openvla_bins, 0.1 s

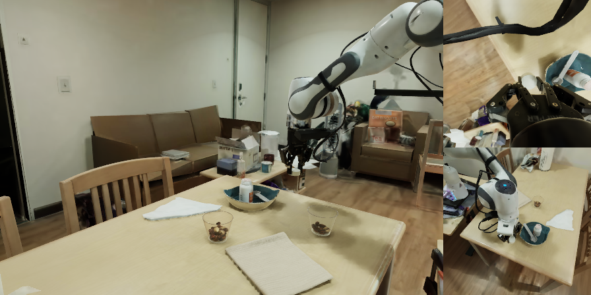R 279 89 1143, -1 96 26, -93 9 -37, 43. Camera 459, 1 -97 -23

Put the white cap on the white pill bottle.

111 127 123 128 123 127 10
